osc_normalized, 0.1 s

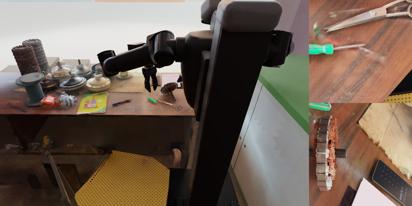R 399 104 123, 32 69 -64, 65 -66 -38, 92. L 341 297 93, -16 -13 -98, -69 73 2, 34. Camera -826 238 800, 82 3 -57, 4 -100 0

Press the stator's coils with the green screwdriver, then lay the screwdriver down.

[-0.021, -0.008, -0.025, -0.013, 0.014, -0.009, -1.00, 0.000, 0.000, 0.000, 0.000, 0.000, 0.000, 0.27]
